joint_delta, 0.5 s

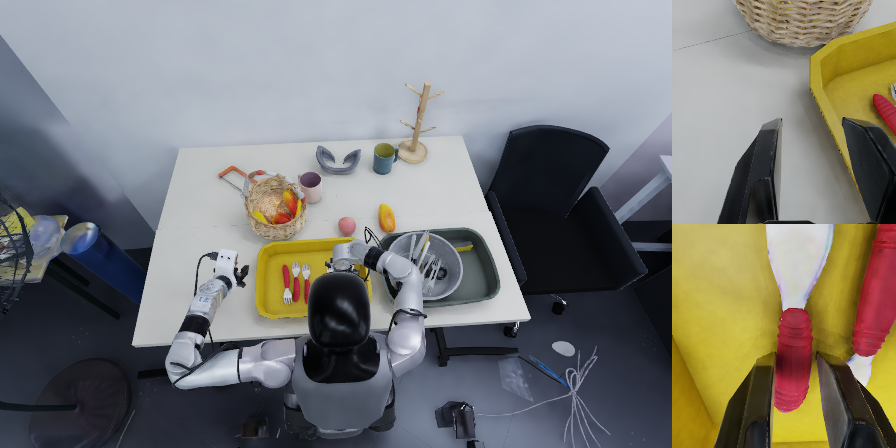R joints -93 -26 89 31 -17 -32 62, 307 -19 18, 9 1 -100, 4 100 1, 19. L joints 24 92 23 -12 -84 21 -10, 306 276 122, 79 -23 -57, -28 -96 1, 32. Camera -191 19 1071, 55 -2 -83, -4 -100 0

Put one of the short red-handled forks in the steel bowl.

R467462478451548505559481 L500500500500500500500501
